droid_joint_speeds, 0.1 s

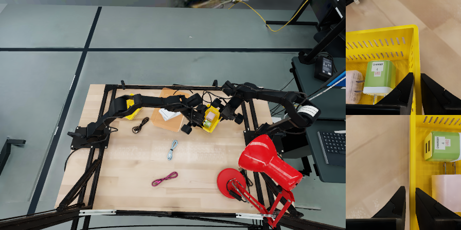R joints -47 83 46 -51 -25 -104, 121 -250 75, -26 33 -91, 57 81 13, 6. L joints 15 137 107 -22 29 44, 70 -137 75, -33 -65 -69, -80 58 -17, 6. Camera -262 14 928, 42 1 -91, 2 -100 0

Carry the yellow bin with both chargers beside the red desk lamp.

[0.26, -0.12, -0.10, 0.09, 0.01, 0.30, 1.00, -0.11, -0.14, -0.27, 0.17, -0.06, -0.09, 1.00]
